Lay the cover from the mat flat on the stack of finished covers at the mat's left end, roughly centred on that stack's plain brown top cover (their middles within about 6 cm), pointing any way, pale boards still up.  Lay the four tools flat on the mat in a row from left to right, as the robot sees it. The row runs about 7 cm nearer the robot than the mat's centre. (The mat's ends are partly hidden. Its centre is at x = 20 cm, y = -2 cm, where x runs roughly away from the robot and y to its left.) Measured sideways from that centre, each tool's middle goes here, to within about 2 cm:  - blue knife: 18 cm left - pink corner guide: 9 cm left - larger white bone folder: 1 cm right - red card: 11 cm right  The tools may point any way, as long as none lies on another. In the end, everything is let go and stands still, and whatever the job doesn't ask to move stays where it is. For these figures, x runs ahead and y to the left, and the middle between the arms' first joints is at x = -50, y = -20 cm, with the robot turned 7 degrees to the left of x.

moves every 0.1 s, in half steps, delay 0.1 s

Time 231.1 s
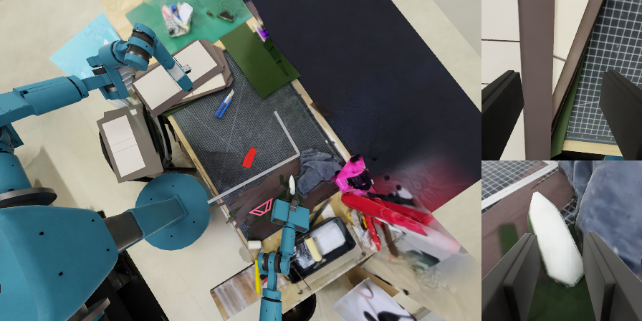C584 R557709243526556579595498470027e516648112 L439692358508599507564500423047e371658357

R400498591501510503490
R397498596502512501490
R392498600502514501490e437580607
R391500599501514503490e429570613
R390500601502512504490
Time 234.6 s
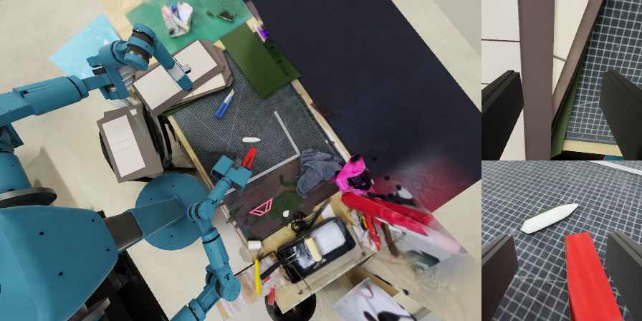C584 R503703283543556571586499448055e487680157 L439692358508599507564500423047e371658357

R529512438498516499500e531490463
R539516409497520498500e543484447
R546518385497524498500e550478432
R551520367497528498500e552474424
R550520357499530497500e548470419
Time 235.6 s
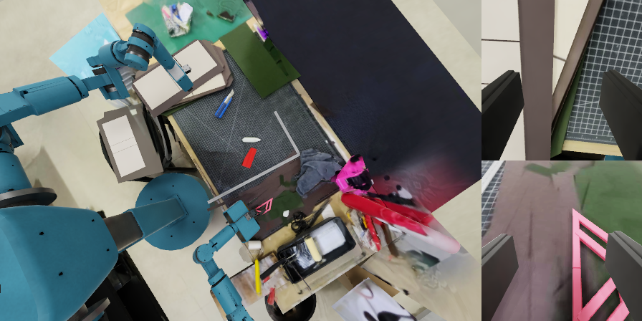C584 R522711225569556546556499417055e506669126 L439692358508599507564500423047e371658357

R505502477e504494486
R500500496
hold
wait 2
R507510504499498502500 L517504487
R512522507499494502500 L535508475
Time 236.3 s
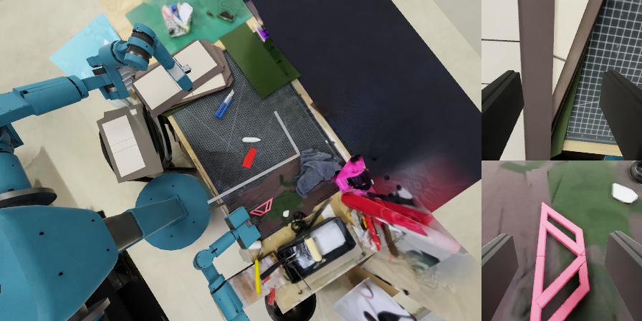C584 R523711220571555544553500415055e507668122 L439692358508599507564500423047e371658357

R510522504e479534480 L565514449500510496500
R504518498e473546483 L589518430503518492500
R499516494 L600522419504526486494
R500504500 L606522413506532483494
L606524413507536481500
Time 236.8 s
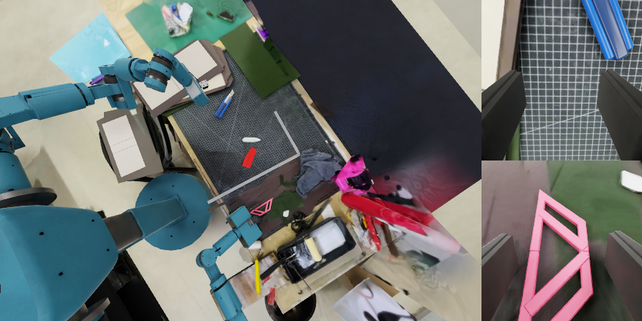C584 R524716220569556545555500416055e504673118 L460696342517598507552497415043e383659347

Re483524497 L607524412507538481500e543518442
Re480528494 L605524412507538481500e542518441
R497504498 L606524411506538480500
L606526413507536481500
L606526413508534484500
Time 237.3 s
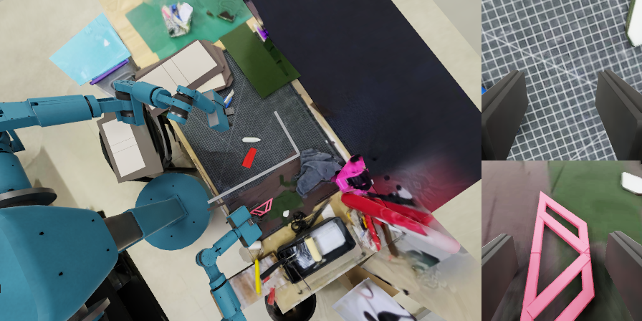C584 R524716220569556545555500416055e502676117 L489702319538593504518497402042e394662333

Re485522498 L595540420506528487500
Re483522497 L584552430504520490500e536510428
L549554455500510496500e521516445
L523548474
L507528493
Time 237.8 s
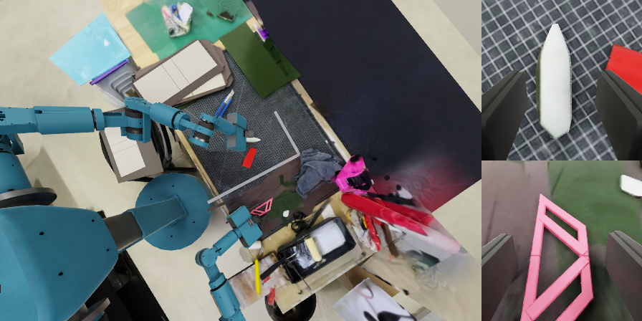C584 R525715220570556545555500416055e501678117 L510712301547588499498499400042e402663319

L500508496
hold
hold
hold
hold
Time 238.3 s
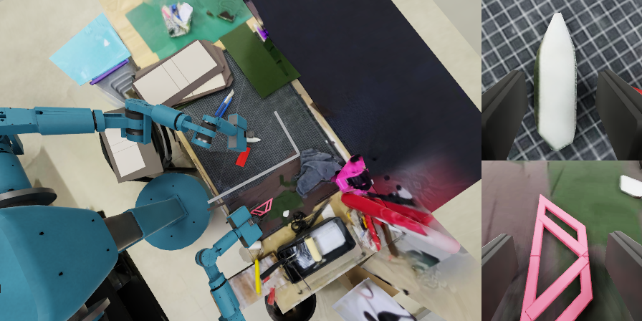C584 R525715220570556545555500416055e501678117 L510716302546589499500499400042e402664317

R499502502
R499504502
R497504501
R497504501
R497504501
R498504499e487516499
R500504500e485518498
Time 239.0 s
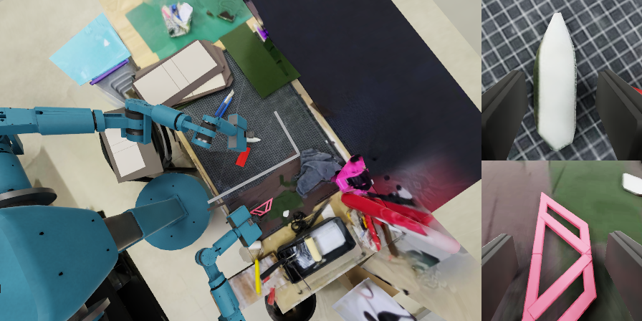C584 R524716221570556545555499416055e500679117 L510716302546589499500499400042e402664317

R500506500
R500506500
R500506500
hold
R500504500
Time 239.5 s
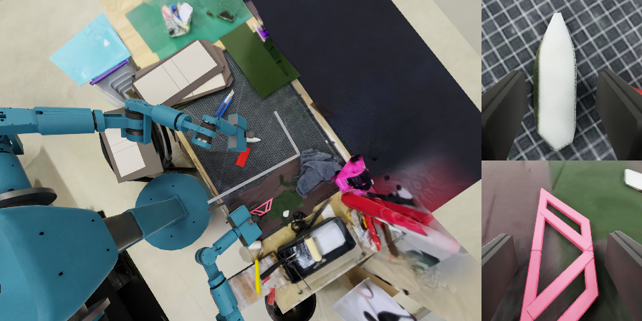C584 R524717221570556545555499416055e498681116 L510716302546589499500499400042e402664317

R500504500e488514500
R500500500
R500500500
hold
hold
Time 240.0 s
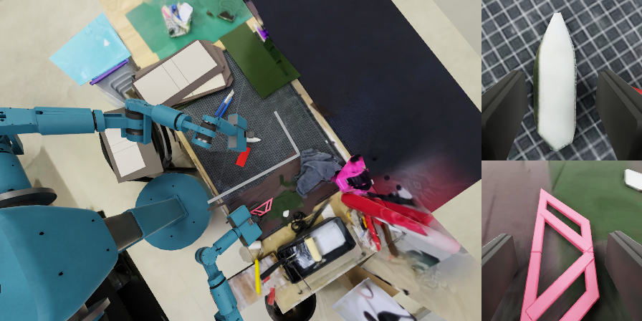C584 R525717221570555545555500416055e497683116 L510716302546589499500499400042e402664317

R500500500500500500465 L505504503
R500500500500500500465 L508510505503498499500
R500500500500500500476 L504514505
R500500500500500500481 L502516501
R500500500500500500481 L500510500499500502467
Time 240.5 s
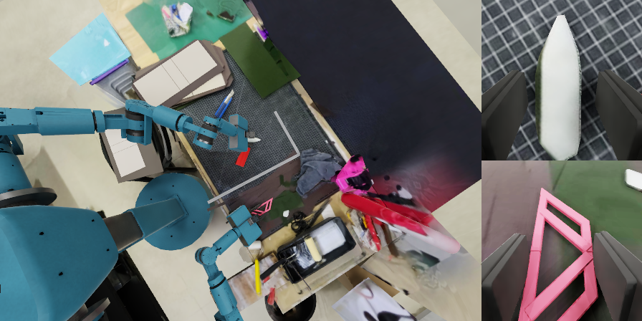C584 R524717221570555546555500416040e497683116 L511717302547588501500501400042e402664317

R500500500500500500481 L500500500500500500500
L500500500500500500512
L499502502500500500516
L499498502500500500510
hold
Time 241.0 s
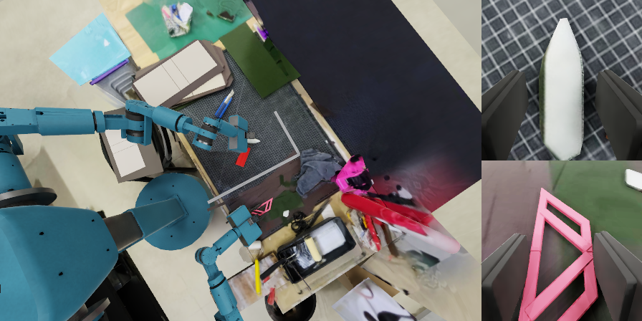C584 R524717221570555546555500416040e497683116 L511717301547588500499501400041e402664316

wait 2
L500502500
L500504500
L500504500
L500504500
L500504500
Re489512498 L500504500
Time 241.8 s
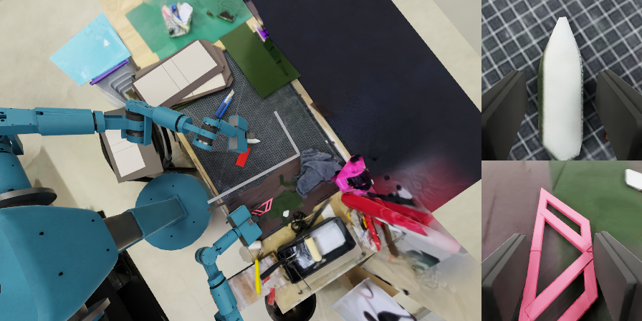C584 R524717221570555546555500416040e497683116 L511717301547588500499501400041e402664316

Re488512497 L500504500
R500500500 L500500500
R500500500
hold
hold
L500500500500500500467
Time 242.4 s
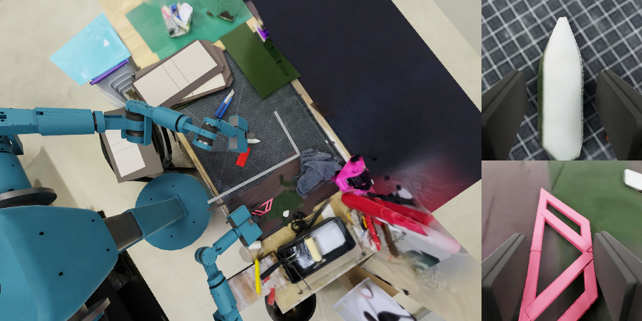C584 R525717221570555545555500416040e496684116 L511717301547588500499501400041e402664316

L500500500500500500467
L500500500500500500478
L500500500500500500483
R500498500 L500498500500500500483
R500494500 L500494500500500500483
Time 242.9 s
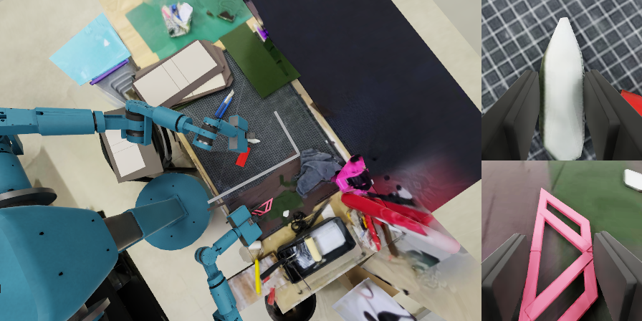C584 R525717221570555545555500416040e496684116 L511717301547588500499501400026e402664316

R500474500 L500474500
R500456500 L500456500
R501468503 L503468499
R501490503e494506501 L503490499
Re493508500
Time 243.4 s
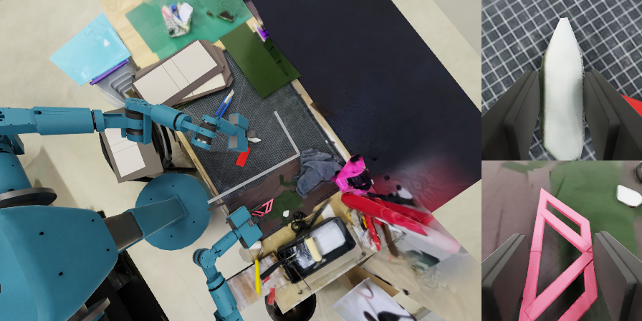C584 R525711221570556545555499416040e497683117 L512712301547588500498501400026e403662317

hold
hold
hold
L481502504500498500490
L461502509500494500490
L448514512499492502490
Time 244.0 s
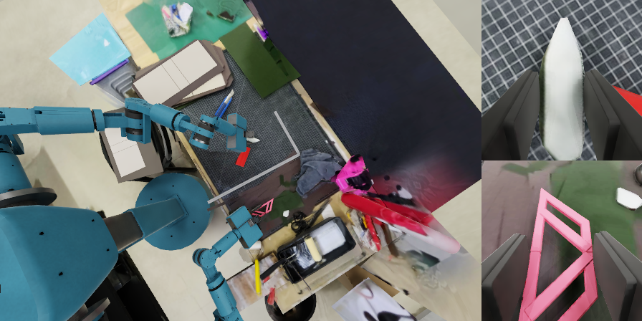C584 R525711221570556545555499416040e496684117 L510711301547588500499501400026e403663318

L441522510499492502490
Re489512498 L464526508
Re487514499 L489524503
L498512499500500500514e495516490
L498506499500500500514e497512489
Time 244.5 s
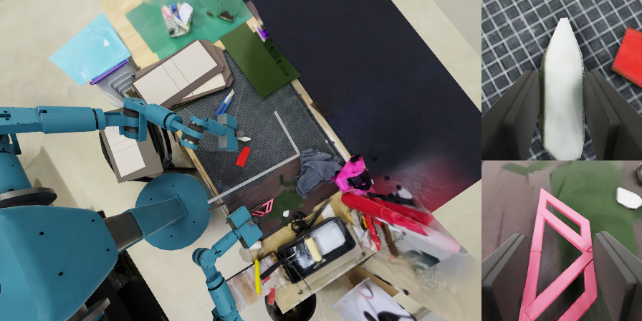C584 R524711221570556545555500416040e495685117 L500716303546589502505500400029e395671322

L499502497498500499508
hold
hold
hold
R493488515500496500490
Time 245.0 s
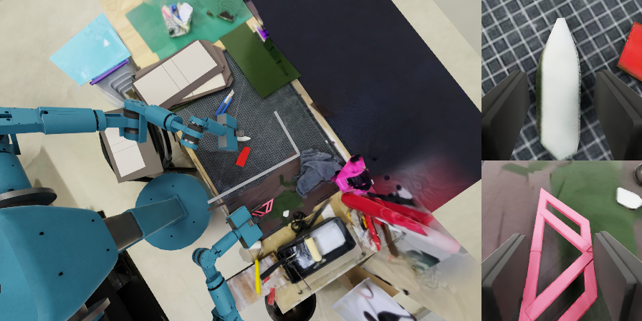C584 R524711221570556545555500416040e495685117 L500717303546589502505500400039e395673321

R490476531500494500490
R478478569500486500490 L497478501
R467486602500480500490 L494458501
R460492619501474498490 L480432513
R458496627501468498490 L463418524
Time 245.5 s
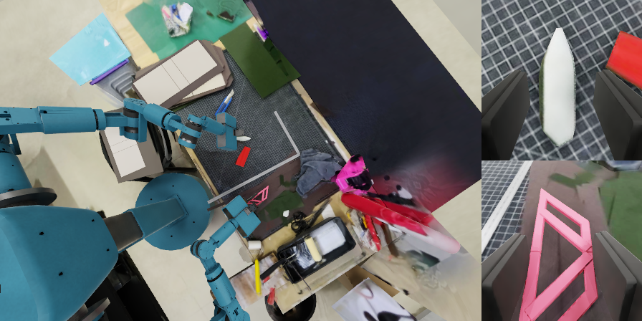C584 R519708237563556553565500424040e496682128 L498711303546589502504500400039e395671323

R460496628500466500490 L437436555500492504500
R460496628500464500490 L417460580497486508500
R460496628501464498490 L406474590497480512500e459510547
R461496626501466498490e491476570 L401482594496474514500e461508539
R458496627500466500490e483476576 L402484592495472516500
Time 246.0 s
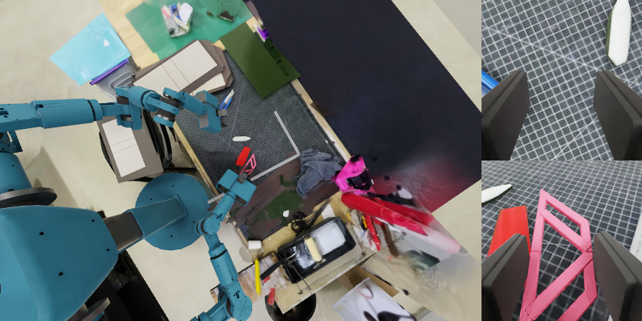C584 R509708268545556570584499446039e497676144 L481698319540591505514500401039e389669333

R457496629502468501490 L401484594496472518500
R458496627502472501490 L402482592494472517500
R458496627500474500490 L401482594494472517500
R458498627501484498490e436468609 L406482590496476514500
R459502625501494498490e408474617 L412482584497478512500
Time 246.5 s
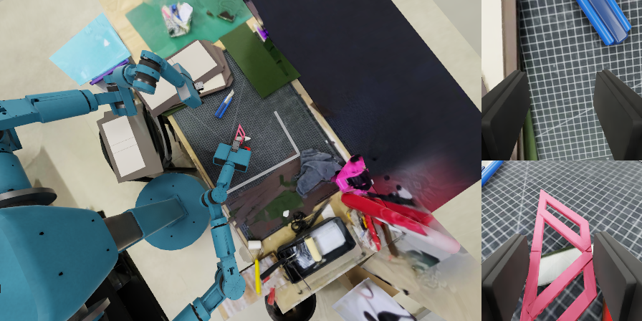C584 R497708306522556580597499474039e490665169 L452694346521597508541499409039e378668346

R461524600 L435488563497486508500e472498522
R469538575 L456492543500492504500e481500512
R481536542 L481498519
R488526519 L497500505
R497516505498500499515 L500500500
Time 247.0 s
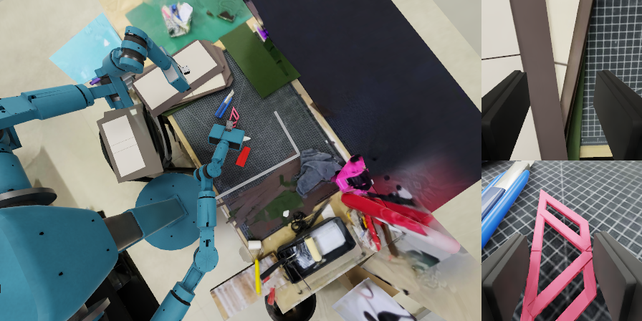C584 R490714326520555581597499476039e470661189 L439692358515599509550501413039e372667351

R499504502498500499515
R499500502500500500509
hold
hold
hold
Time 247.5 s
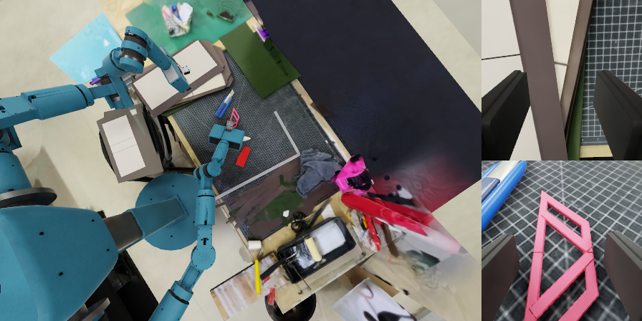C584 R490716326521556580597499476053e469661190 L439692358515599509550501413039e372667351

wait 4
R501484494
R503468488
R512456463492502502500
R518450441484504507500
R528464414475508510500
R533484391466510509500
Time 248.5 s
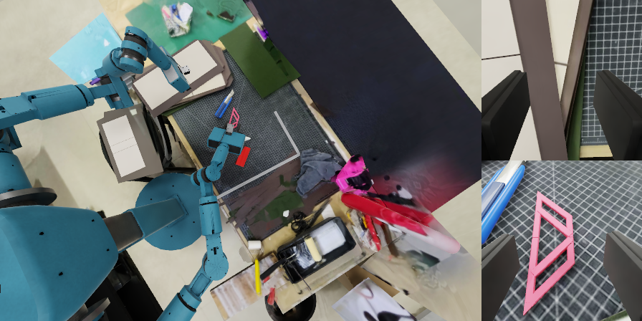C584 R492708316521564574596500473053e480657184 L439692358515599509550501413039e372667351

R535494385465510511500e545492462
R535498385465510511500e530506467
R523524403472508511500
R519538425480506509500
R514542452488504504500
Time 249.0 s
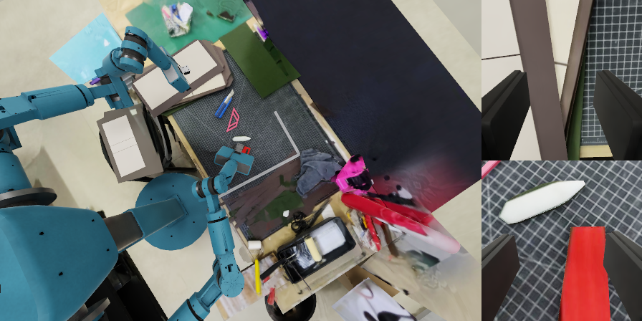C584 R499709290520584551594499466053e491654176 L439692358515599509550501413039e372667351

R508538476e485548486
R503524492e484542492
R494510499
hold
hold
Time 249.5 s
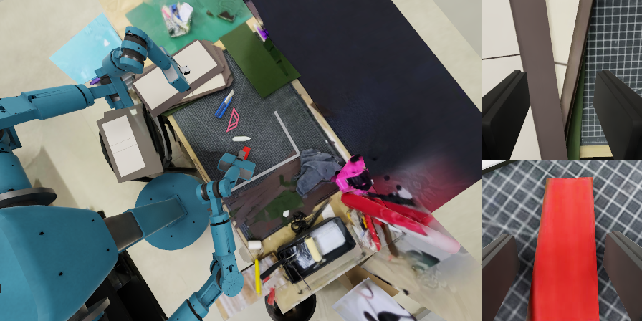C584 R501717282519587546593499464053e490661173 L439692358515599509550501413039e372667351

hold
R502502501
R503502502
R502502504
R502502504e489516503
R502504504e486518503
R498506503
R501504503
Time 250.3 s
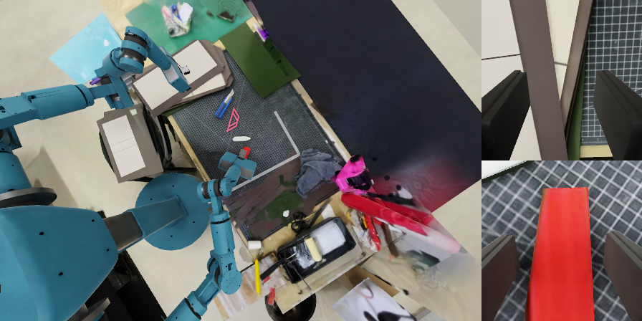C584 R502717283519587546593499464053e488662174 L439692358515599509550501413039e372667351

R503502502
R502502504
R502502504
R502504501
R502504501
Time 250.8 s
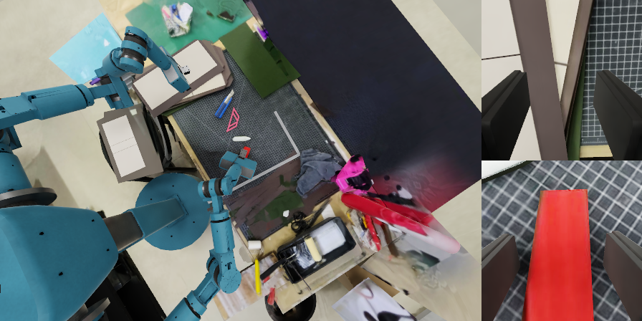C584 R503717284519587546593499464053e488662174 L439692358515599509550501413039e372667351

R502506501
R500506500e494512499
R498504499e494512499
R500500500
R500500500
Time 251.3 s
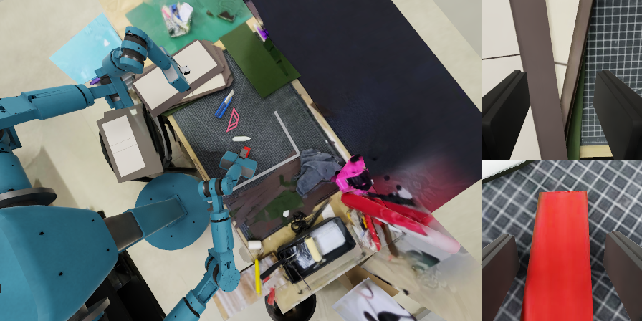C584 R503718284519586547593499464053e487663175 L439692358515599509550501413039e372667351

hold
hold
R500500500500500500466
R500500500500500500466
R500500500500500500478
R500500500500500500482
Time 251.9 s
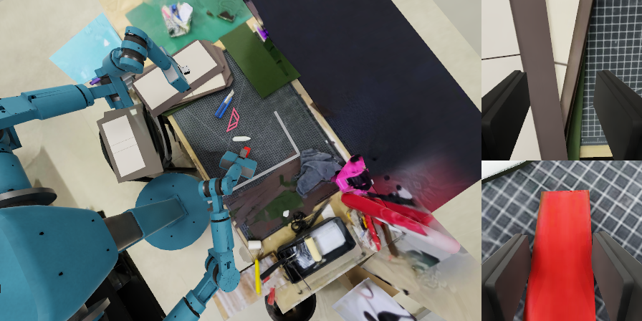C584 R503718284519586547593499464038e487663175 L439692358515599509550501413039e372667351

R500498500500500500482
R500494500500500500482
R500474500
R500456500
R502468501
R502490501
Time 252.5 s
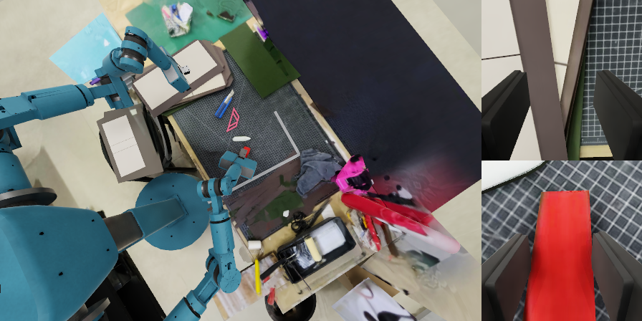C584 R503713284519587546593499464038e488661175 L439692358515599509550501413039e372667351

hold
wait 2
R515500498
R531502496
R542512493
R546520491500504500490
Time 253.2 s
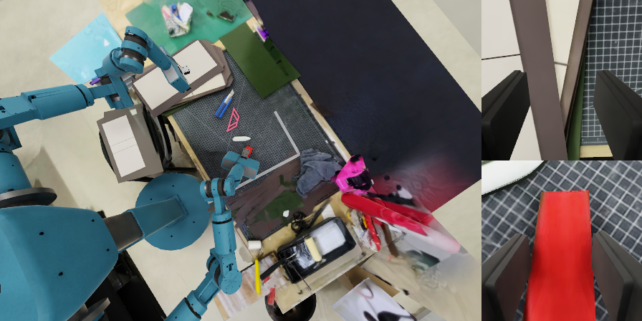C584 R505713284518587546593499464038e489660175 L439692358515599509550501413039e372667351

R528522494
R508520498
R501512498500500500515
R500504500500500500515
R500500500500500500510
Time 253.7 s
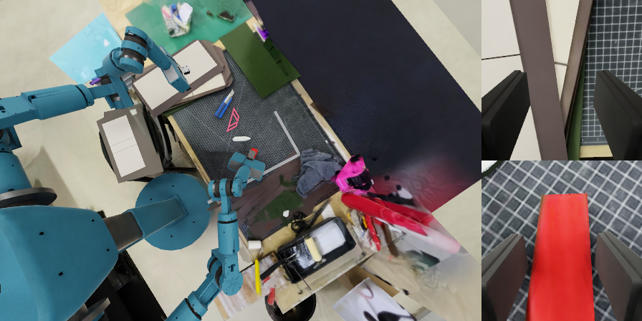C584 R512717283519587546593499463047e489661174 L439692358515599509550501413039e372667351

hold
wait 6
R499478497
R497458493
R492438464
R487422435
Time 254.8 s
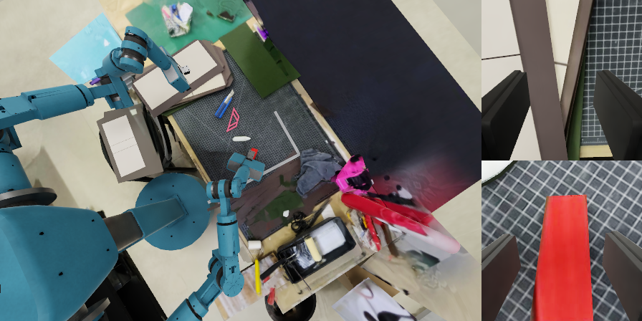C584 R510712280519587546593499463052e491660172 L439692358515599509550501413039e372667351

R486434402500508500500
R483450381497514501500
R481462380497512501500e509550440
R481464387499510502500e496554450
R483476418500508504500
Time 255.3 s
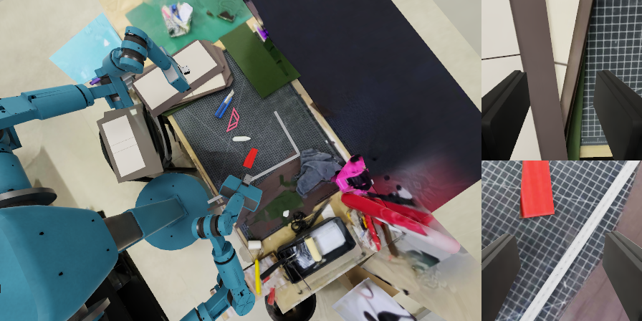C584 R506697253523588542589498455052e499664157 L439692358515599509550501413039e372667351

R492484445
R495492473
R500498493e492512502
Re489512507
hold
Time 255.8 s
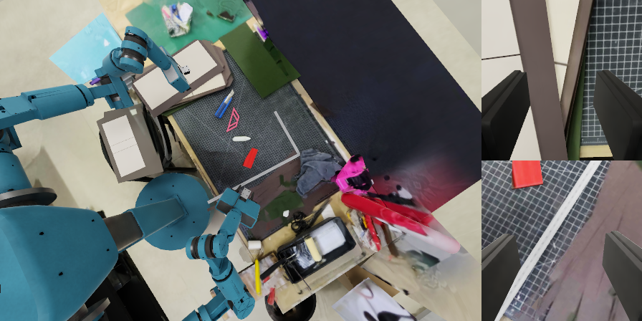C584 R504693243523588541588499452052e499669152 L439692358515599509550501413039e372667351

hold
hold
hold
hold
hold
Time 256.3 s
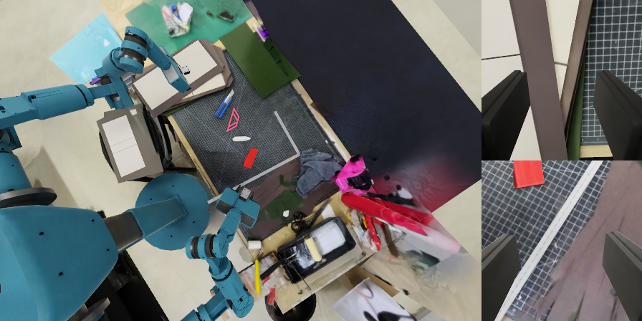C584 R504693243523588542588499452052e498670152 L439692358515599509550501413039e372667351

hold
hold
hold
hold
hold
